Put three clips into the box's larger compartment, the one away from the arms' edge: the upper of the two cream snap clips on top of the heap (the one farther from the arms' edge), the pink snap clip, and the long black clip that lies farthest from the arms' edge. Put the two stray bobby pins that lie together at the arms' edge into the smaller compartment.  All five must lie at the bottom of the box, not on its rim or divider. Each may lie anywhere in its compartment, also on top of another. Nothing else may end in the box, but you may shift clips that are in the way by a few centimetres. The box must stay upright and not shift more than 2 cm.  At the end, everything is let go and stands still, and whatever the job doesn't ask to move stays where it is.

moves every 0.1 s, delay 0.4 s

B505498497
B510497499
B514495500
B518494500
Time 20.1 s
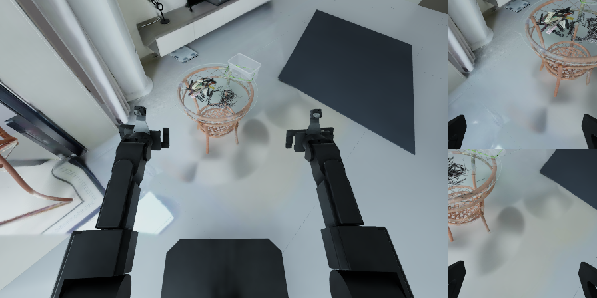C559 R576633349509554584599486499099e581607231 L440630347491552585599513502100e436608229

B519493500
B519492500
B519492499
B519492500
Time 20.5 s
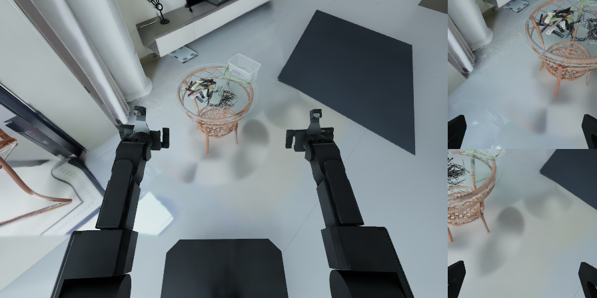C559 R576633349509554584599486499099e581607231 L440630347491552585599513502100e436608229

B520492500
B520492500
B520492500
B519492500
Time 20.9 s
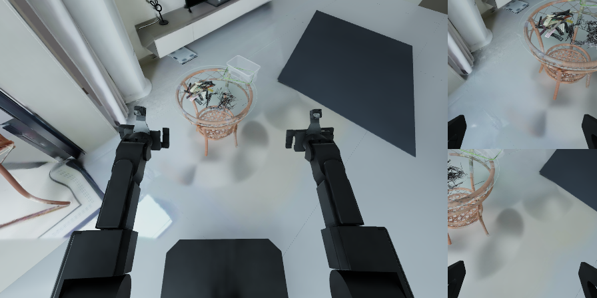C559 R576633349509554584599486499099e581607231 L440630347491552585599513502100e436608229

B519492500
B519492500
B519492500
B519492500
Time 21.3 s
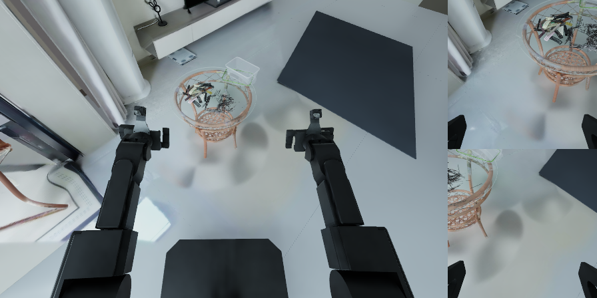C559 R576633349509554584599486499099e581607231 L440630347491552585599513502100e436608229

B520493500
B520493500
B520493500
B519492500
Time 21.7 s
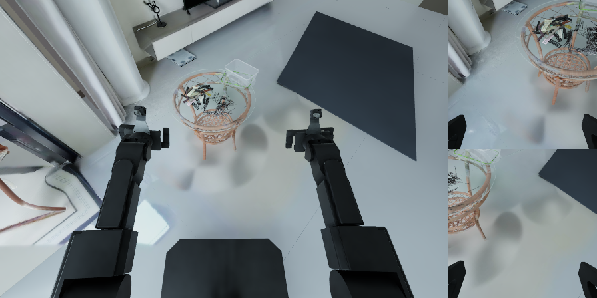C559 R576633349509554584599486499099e581607231 L440630347491552585599513502100e436608229

B519492500
B519492500
B519492500
B520492500
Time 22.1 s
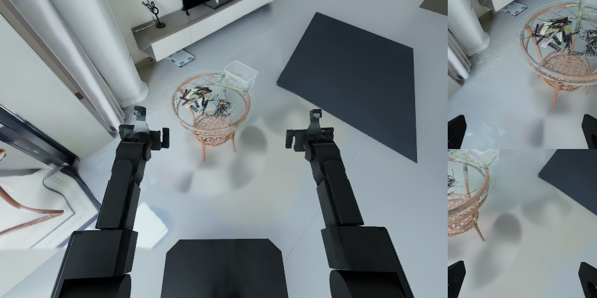C559 R576633349509554584599486499099e581607231 L440630347491552585599513502100e436608229

B520492500
B520492500
B519492500
B519492500
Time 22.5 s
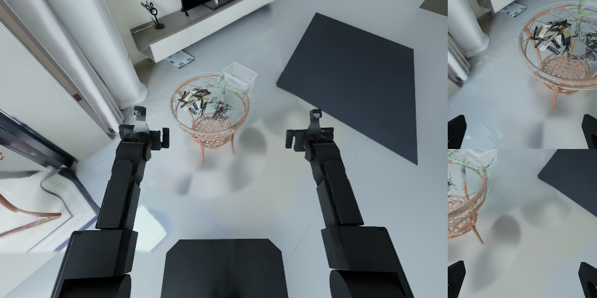C559 R576633349509554584599486499099e581607231 L440630347491552585599513502100e436608229

B519492500
B519493500
B519493500
B520493500
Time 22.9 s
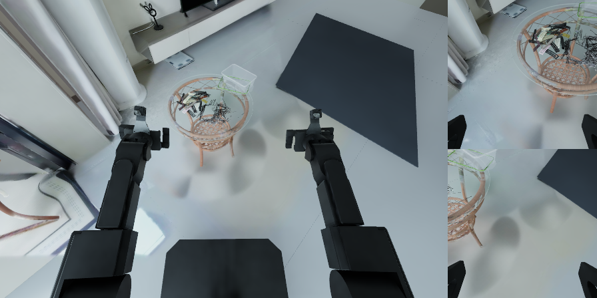C559 R576633349509554584599486499099e581607231 L440630347491552585599513502100e436608229

B520492500
B520492500
B520492500
B519492500
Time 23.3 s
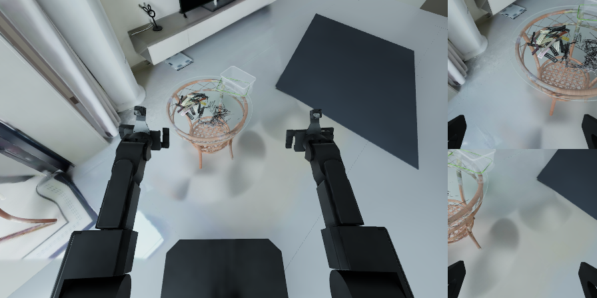C559 R576633349509554584599486499099e581607231 L440630347491552585599513502100e436608229

B519492500
B519492500
B519492500
B519492500
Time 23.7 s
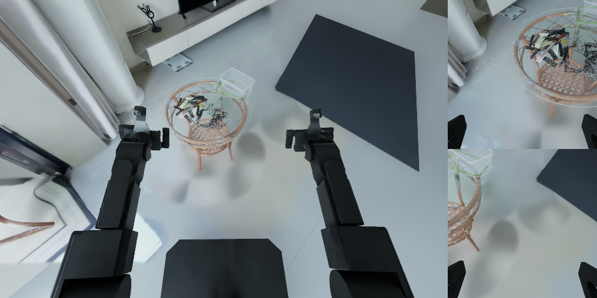C559 R576633349509554584599486499099e581607231 L440630347491552585599513502100e436608229

B519492500
B519492500
B519493500
B520493500
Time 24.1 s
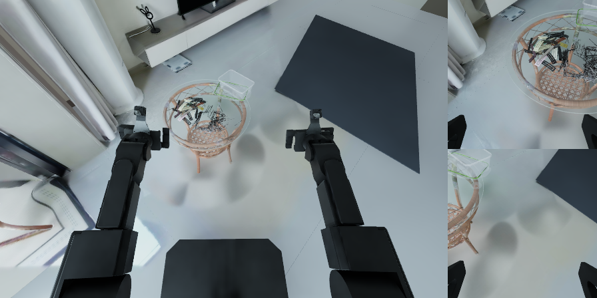C559 R576633349509554584599486499099e581607231 L440630347491552585599513502100e436608229

B520493500
B520492500
B520492500
B519492500
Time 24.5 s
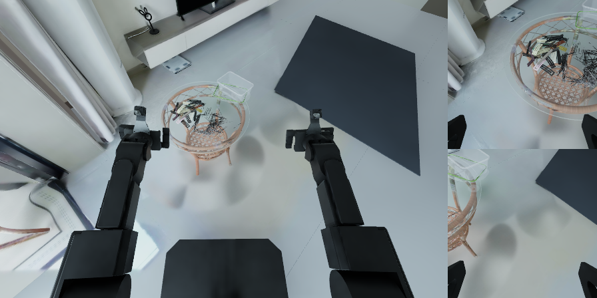C559 R576633349509554584599486499099e581607231 L440630347491552585599513502100e436608229

B519492500
B519492500
B519492500
B519492500
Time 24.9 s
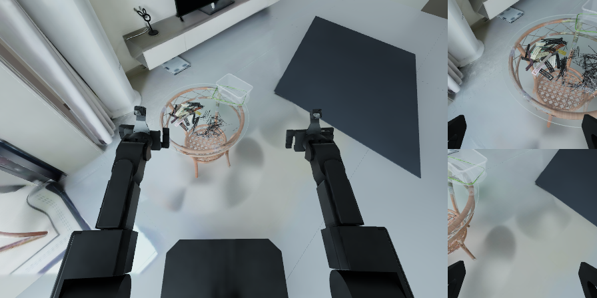C559 R576633349509554584599486499099e581607231 L440630347491552585599513502100e436608229

B519492500
B519492500
B520492500
B520493500
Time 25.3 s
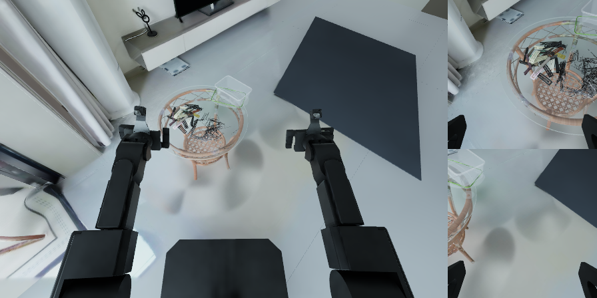C559 R576633349509554584599486499099e581607231 L440630347491552585599513502100e436608229

B520493500
B520493500
B519492500
B519492500
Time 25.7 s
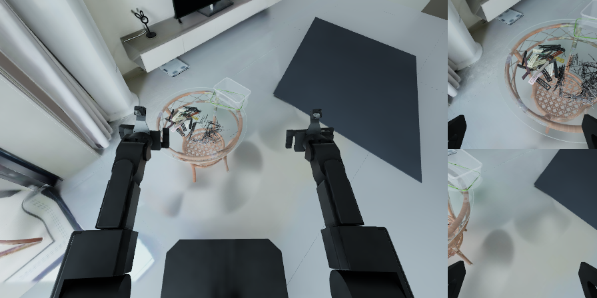C559 R576633349509554584599486499099e581607231 L440630347491552585599513502100e436608229

B519492500
B519492500
B519492500
B519492500
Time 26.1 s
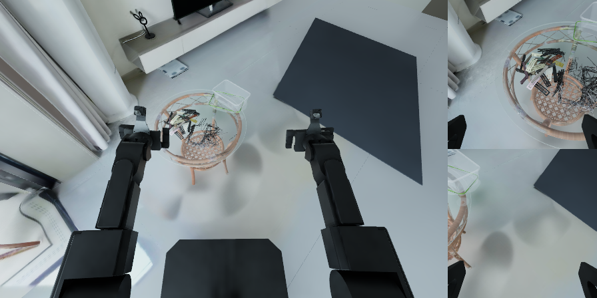C559 R576633349509554584599486499099e581607231 L440630347491552585599513502100e436608229

B520492500
B520492500
B520492500
B520492500
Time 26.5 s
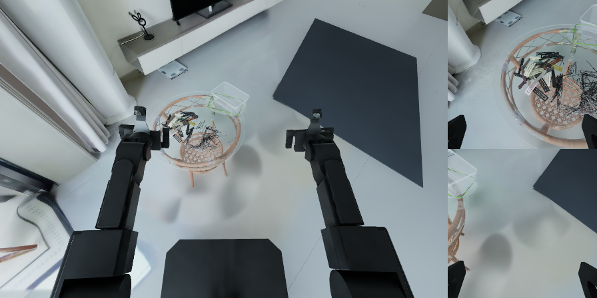C559 R576633349509554584599486499099e581607231 L440630347491552585599513502100e436608229

B519492500
B519493500
B519493500
B519493500
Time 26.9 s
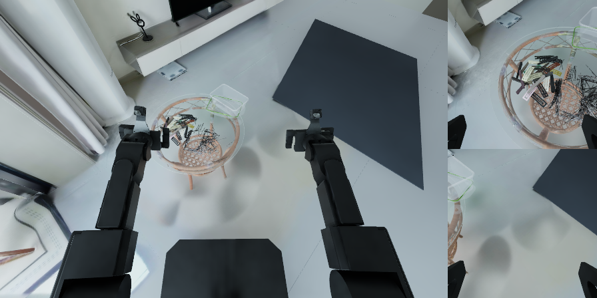C559 R576633349509554584599486499099e581607231 L440630347491552585599513502100e436608229

B519492500
B519492500
B520492500
B520492500
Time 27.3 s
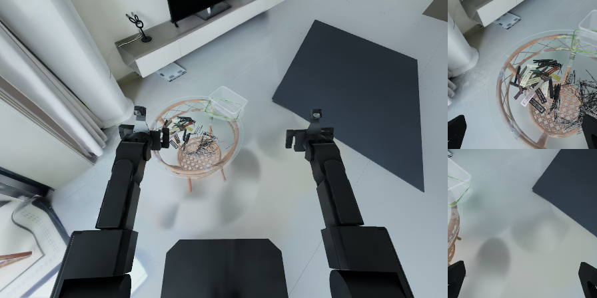C559 R576633349509554584599486499099e581607231 L440630347491552585599513502100e436608229

B520492500
B520492500
B519492500
B519492500
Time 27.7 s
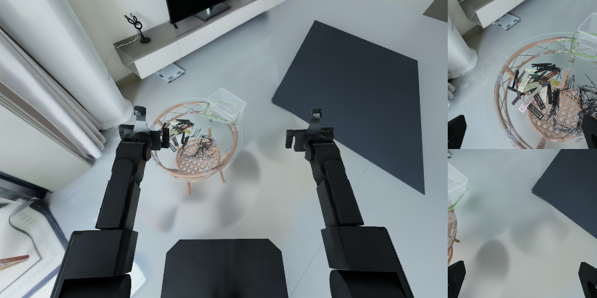C559 R576633349509554584599486499099e581607231 L440630347491552585599513502100e436608229

B519492500
B519492500
B519493500
B519493500
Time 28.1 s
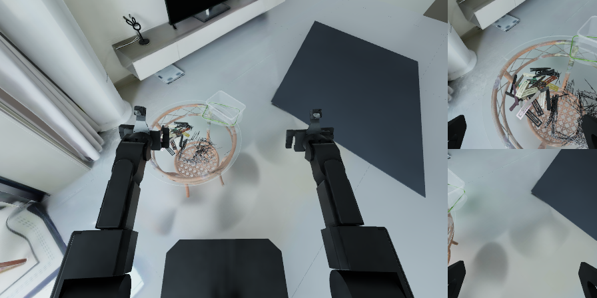C559 R576633349509554584599486499099e581607231 L440630347491552585599513502100e436608229

B519493500
B520492500
B520492500
B520492500
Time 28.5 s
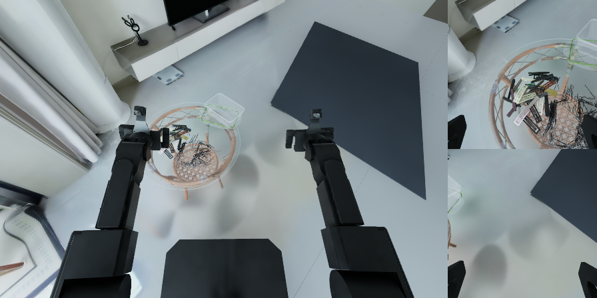C559 R576633349509554584599486499099e581607231 L440630347491552585599513502100e436608229

B520492500
B519492500
B519492500
B519492499
